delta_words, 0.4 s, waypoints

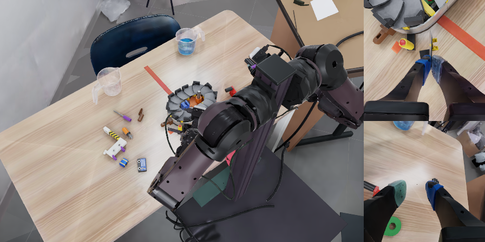R 253 924 832, -44 46 77, 65 -42 63, 24. L 33 1026 604, 0 77 63, 97 16 -20, 1. Camera 1105, 0 85 53, 100 0 0

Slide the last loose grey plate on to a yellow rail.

R left 11 down 6 near 15 tipaway 14 ccw 9 close 1 L right 4 up 6 away 4 tipaway 4 cw 11 tipleft 5 close 1
